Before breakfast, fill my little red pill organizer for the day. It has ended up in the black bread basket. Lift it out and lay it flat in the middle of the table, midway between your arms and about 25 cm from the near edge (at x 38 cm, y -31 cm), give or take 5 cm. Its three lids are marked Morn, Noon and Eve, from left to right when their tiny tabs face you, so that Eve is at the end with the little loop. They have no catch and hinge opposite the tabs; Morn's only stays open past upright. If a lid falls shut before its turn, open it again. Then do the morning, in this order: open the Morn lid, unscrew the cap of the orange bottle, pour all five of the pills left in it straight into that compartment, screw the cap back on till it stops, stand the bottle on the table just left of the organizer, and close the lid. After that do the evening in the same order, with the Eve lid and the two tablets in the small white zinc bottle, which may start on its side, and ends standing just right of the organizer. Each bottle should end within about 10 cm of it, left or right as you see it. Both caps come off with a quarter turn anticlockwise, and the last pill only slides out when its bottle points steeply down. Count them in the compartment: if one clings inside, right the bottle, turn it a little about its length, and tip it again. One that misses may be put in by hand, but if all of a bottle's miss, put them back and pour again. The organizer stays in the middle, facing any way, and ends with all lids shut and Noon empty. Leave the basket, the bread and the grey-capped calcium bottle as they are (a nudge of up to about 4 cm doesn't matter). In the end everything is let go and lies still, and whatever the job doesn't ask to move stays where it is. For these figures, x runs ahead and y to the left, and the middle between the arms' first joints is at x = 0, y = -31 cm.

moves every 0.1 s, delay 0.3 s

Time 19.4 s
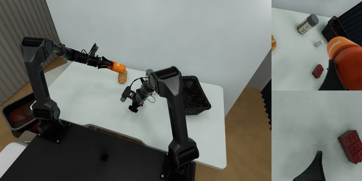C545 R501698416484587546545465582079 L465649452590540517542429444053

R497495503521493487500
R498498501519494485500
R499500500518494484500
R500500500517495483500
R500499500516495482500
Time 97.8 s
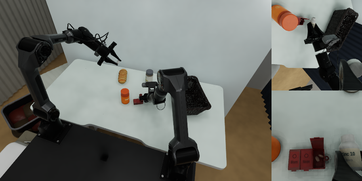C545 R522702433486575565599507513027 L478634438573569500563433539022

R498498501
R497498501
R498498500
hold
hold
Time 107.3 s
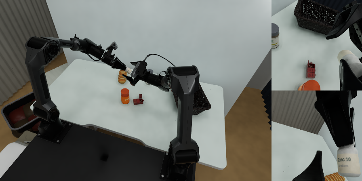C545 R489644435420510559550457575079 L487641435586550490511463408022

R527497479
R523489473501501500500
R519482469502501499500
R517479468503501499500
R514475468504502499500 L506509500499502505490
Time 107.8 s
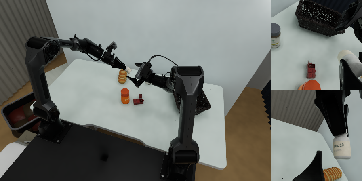C545 R497643431421511560551457575079 L486641436586550490511462408022

R512473468504502499500 L512518498498505509490
R511471467505503499500 L517524496497507512490
R510471467506503498500 L518528494497508514490
R510471467507504498500 L518529494498509514490
R510472468507504497500 L518529493498509514490
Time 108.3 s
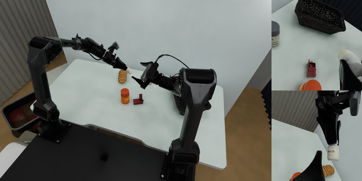C545 R504632418423510563551450570079 L489644436582555486510461408022

R507483479504503498500 L520532491499509516490
R505494489 L522536490500509519490
R503502496 L516528491501507515490
R502505498 L516530492502506515490
R502505499 L518532493504507516490
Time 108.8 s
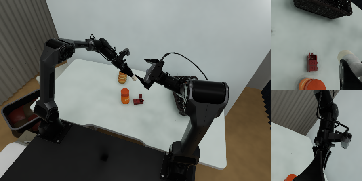C545 R507620408426505567552441562079 L498656435568570476509461408022

R502504499 L517528494504505515490
R502503499 L517530492505505516490
R501502500 L519532493507504516490
L517528495506503514490
L518530494508502514490
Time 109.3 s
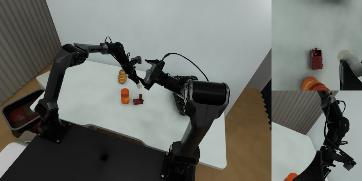C545 R507621408426506567552442563079 L506668433550583475509466407022

L519532495510501515490
L517528496509501513490
L518529495511500513490
L519531496513499512490
L517526497512499510490
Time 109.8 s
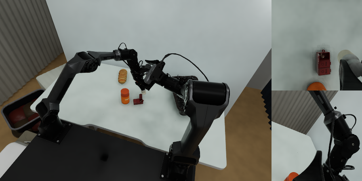C545 R507622408427507567553443563079 L514681431532593482513477403022

L514525497510499508490
L511523499509499506490
L509521500509499505490
L508518500508499504490
L506515500505500503490
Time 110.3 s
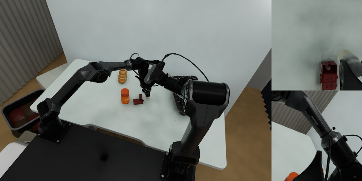C545 R507622408427507567553443563079 L521692430520598495516492402022

L504511501504500501490
L502509501
L502509501
L502509500
L501510499
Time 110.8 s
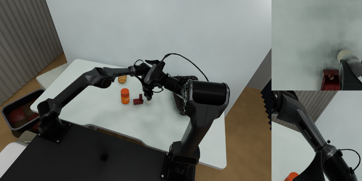C545 R507622408427507567553443563079 L522698430516599500517497402022

L502510500
L502509500
L501507499
L502504500
L502505500
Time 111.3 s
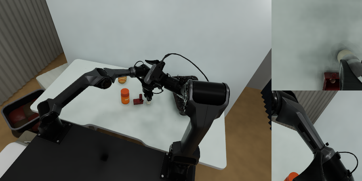C545 R507622408427507567553443563079 L523701430516599500517497402022

L501505500
L501505500
L501504499
L499504499
L498504499
L498504499
L498504499
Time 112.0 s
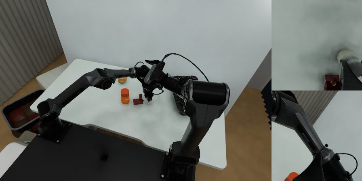C545 R507622408427507567553443563079 L523701430517599502517499401022

R514500502500504500500 L498504499500500501540
R527500505500508500500 L498504499500500501540
R536500507500511501500 L485501506499500505540
R537499506500511500500 L474494514499501507539
R527498503501508500500 L474491515499501507525
R528497504501508500500 L472489507500501504510
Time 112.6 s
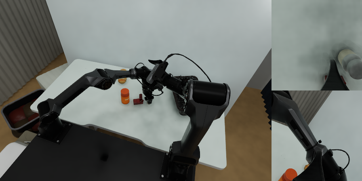C545 R514622410432507573557443559079 L522703430515599502516500401065

R532498505501509500500 L471487501
R537498506501510500500 L483485487
R539498506501511500500 L498484480501501497500
R526498504501507500500 L507487476501500500500
R513498503501503500500 L510492474500500504500
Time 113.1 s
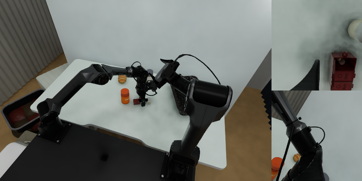C545 R528622413443507582565443550079 L509704429506600499516498401089

R505498502 L507501480500500506500
R503498502 L504508487500500508500
R502498502 L501515493500499506500
R502498502 L499516497500499504500
R501498502 L500508500
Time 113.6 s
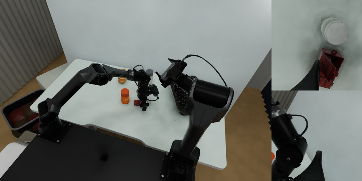C545 R534622414448507585568443546079 L513705420502600500515499401089

R501498501 L502500502
L504480503
L503464502500499498500
L503461503
L498453506500498495500
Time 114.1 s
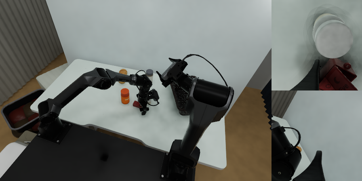C545 R535621414448506585568443546079 L511710418498600499516499401089

L491451507500497494500
L489455508500496493500
L485457512501493489500
L482458513502492486500
L482461513502492486500
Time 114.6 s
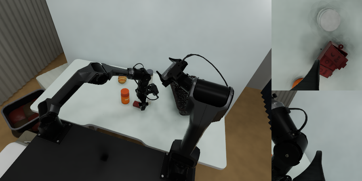C545 R535621414448506585568443546079 L509696419501600499518499402089

L481461513503491485500
L481463512503492485500
L481466511503492486500
L489474509503494490500
L491477507503495491500
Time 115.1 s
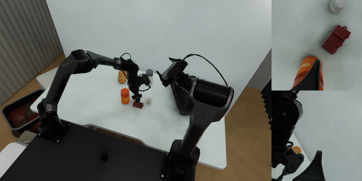C545 R535621414448506585568443546079 L499683422517599504529499404089

L492479506503496492500
L491480506503496492500
L492481506503496493500
L494482505502496494500
L495483505502497494500
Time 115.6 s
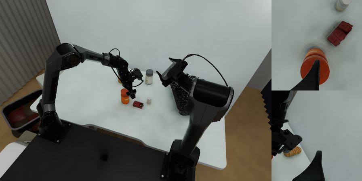C545 R535621414448506585568443546079 L493677424526596509535499406089

L496484505502497494500
L496485505502497494500
L496485505502497495500
L498486505502498496500
L500488505501498497500
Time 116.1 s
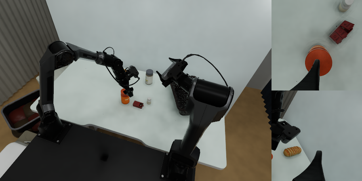C545 R535621414448506585568443546079 L490674424530595512538500408089

L501489504501499497500
L501490504501499497500
L501490504
L501490504
L501492503
L501495502
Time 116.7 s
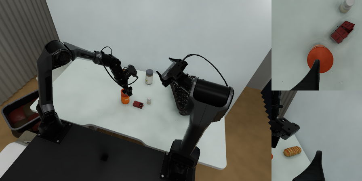C545 R535621414448506585568443546079 L489673425532594513539500408089

L501497501
hold
hold
hold
L506506496500507504500
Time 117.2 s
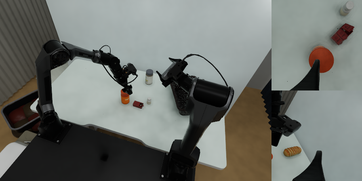C545 R535621414448506585568443546079 L490671425533593514540500408089

L511513492500514508500
L514520487500519511500
L513525484500522514500
L511527483500523514500
L511526484500523514500
L511526484500523514500
L511526483500523513500
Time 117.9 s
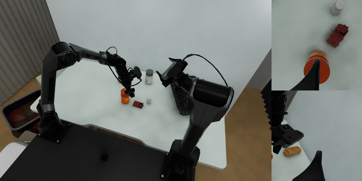C545 R535621414448506585568443546079 L496676423526596508518503402089

L511526483500523513500
L511526483500523513500
L511527484500523513500
L510528484500524512500
L507534487500519510500
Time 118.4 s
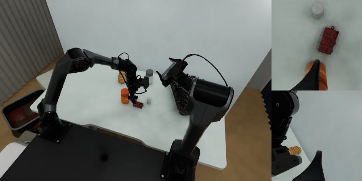C545 R535621414448506585568443546079 L503684418514599502487504401089

L504540489500514508500
L499538492500508506500
L497534494500504504500
L498528495500502502500
L498526495
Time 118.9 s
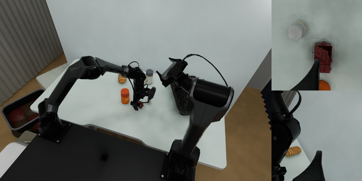C545 R535621414448506585568443546079 L506697413504600498465500406089

L496526494500502503500
L495526494500502503500
L494520494500502503500
L494514495500501503500
L494494495500501503500
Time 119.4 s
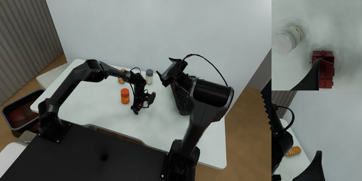C545 R535621414448506585568443546079 L507704413505600499464500407089

L492476494499501504500
L488459495499501504500
L486446497500501503500
L482443499500501503500
L478444501499501504500
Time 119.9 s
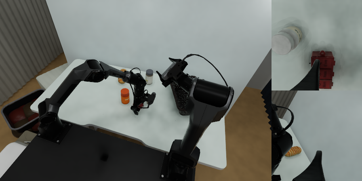C545 R535621414448506585568443546079 L507699413505600499464501407089

L481465500499501504500
L485485499499501504500
L490499497499501504500
L492504496498501504500
L493503497499500503500
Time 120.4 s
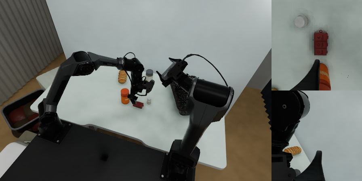C545 R535621414448506585568443546079 L503678415505600500463502407089

L493503497499500503500
L494503497499500503500
L497501498
hold
hold
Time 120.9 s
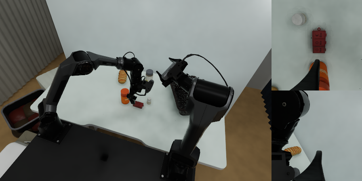C545 R535621414448506585568443546079 L501679414503600499463500407089

hold
hold
hold
hold
hold
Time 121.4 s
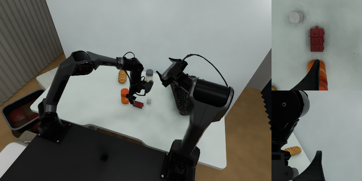C545 R535621414448506585568443546079 L501679413502600498463499407089

hold
hold
hold
hold
hold
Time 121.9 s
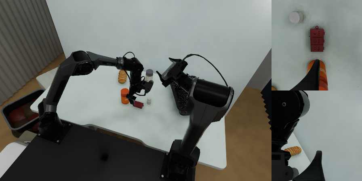C545 R535621414448506585568443546079 L501679413502600499462500407089

hold
hold
hold
hold
hold
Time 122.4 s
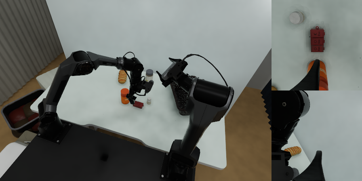C545 R535621414448506585568443546079 L501679413502600499462500407089

done
